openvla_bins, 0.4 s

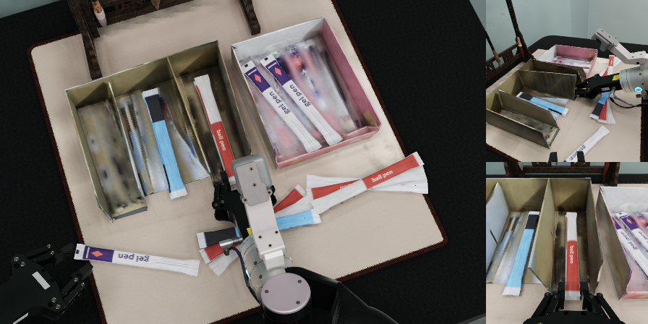R -13 20 1024, -26 -62 74, 95 -29 10, 21. L -211 126 885, 64 -43 64, 69 68 -24, 27. Camera 1000, 0 -33 -95

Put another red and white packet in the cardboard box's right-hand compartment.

131 132 120 127 128 128 99 137 126 131 128 127 130 97
